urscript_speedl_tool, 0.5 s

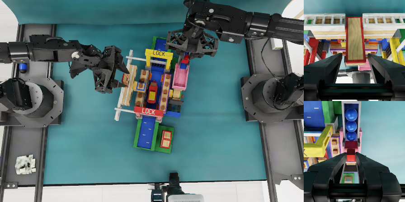R 119 605 283, 1 100 -1, 99 -1 -17, 14. L -99 646 218, 51 86 -9, 17 0 99, 43. Camera 800, 0 98 21, 100 0 0

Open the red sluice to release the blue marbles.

speedl(in_tool([0.000, 0.000, -0.001, 0.00, 0.00, 0.00]), a=5) # right
rq_move(255) # right
speedl(in_tool([0.000, 0.000, 0.000, 0.00, 0.00, 0.00]), a=5) # left
rq_move(77) # left
